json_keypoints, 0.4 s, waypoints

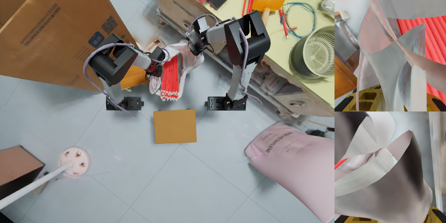R 345 -136 328, 14 13 -98, 66 -75 -1, 13. L 206 114 320, 2 -9 -100, -24 -97 9, 11. Camera -3 -1 1176, -6 5 -100, 0 -100 -5
{"right": {"points": [328.8, -151.6, 446.2, 334.5, -123.4, 328.6, 356.2, -148.0, 328.3]}, "left": {"points": [203.3, 124.9, 439.5, 202.1, 98.4, 321.4, 209.8, 128.9, 318.7]}}

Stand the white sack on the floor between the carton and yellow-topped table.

{"right": {"points": [327.4, -151.7, 444.8, 335.1, -125.7, 327.5, 348.2, -140.8, 326.7]}, "left": {"points": [201.5, 127.6, 437.7, 197.7, 106.3, 319.2, 201.6, 125.8, 317.3]}}
